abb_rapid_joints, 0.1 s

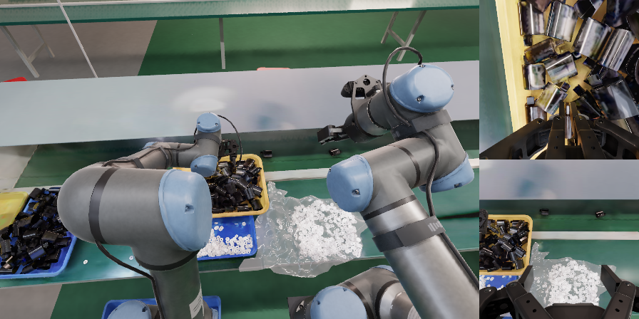R joints -72 -53 -112 -76 83 14, 372 -304 413, 49 2 -87, 3 -100 -1, 87. L joints -97 -107 -111 -44 92 81, 550 62 74, 14 3 -99, -99 -2 -14, 9. Camera -89 -11 908, 64 -3 -77, -6 -100 -1
T_ROB_R: MoveAbsJ [-71.7,-53.1,-112.4,-75.8,82.8,13.8], vmax, fine, tool0;
T_ROB_R: g_MoveTo 87.5;
T_ROB_L: MoveAbsJ [-96.8,-107.3,-110.9,-43.9,92.2,80.9], vmax, fine, tool0;
T_ROB_L: g_MoveTo 9.2;

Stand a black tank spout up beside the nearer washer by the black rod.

T_ROB_R: g_MoveTo 87.6;
T_ROB_L: MoveAbsJ [-96.8,-107.6,-111.3,-43.4,92.2,80.9], vmax, fine, tool0;
T_ROB_L: g_MoveTo 9.7;
